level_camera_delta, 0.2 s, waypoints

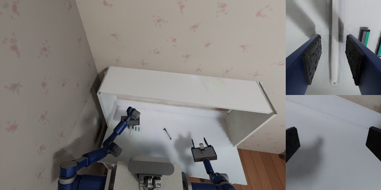R 460 1109 436, 7 38 92, 96 -27 4, 86. L -91 1214 599, -1 100 2, 100 1 0, 30. Camera 1240, 1 78 63, 100 -1 0

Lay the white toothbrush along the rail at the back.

R500500500 L501511501497500500499
